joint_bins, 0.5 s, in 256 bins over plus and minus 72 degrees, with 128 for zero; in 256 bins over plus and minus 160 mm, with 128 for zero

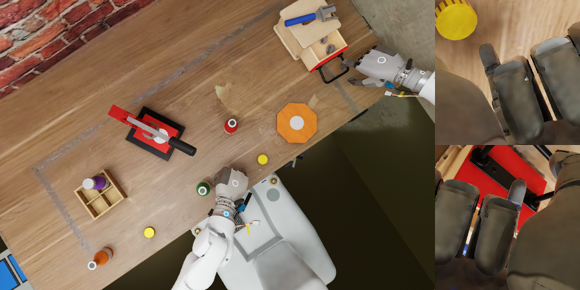R joints -83 -68 20 -71 -37 43 1, 462 -531 77, 22 -1 -98, -98 2 -22, 29, tips -66 -142 232, -63 -181 233, -33 -144 134, -12 -146 130, 7 -153 122. L joints 35 48 57 -130 63 -2 -41, 371 -29 37, 11 13 -99, 76 -65 0, 53, tips -60 133 220, -60 198 221, -24 149 122, -4 151 119, 16 156 110. Camera 450 -7 979, 6 -5 -100, -55 -83 1

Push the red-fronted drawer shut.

128 129 127 129 126 128 125 75 128 128 128 128 128 128 128 128 128 128 128 128 128 128 128 128 128 128 128 128 128 128 139 128 128 128 128 128 128 128 128 128 128 128 128 128 128 128
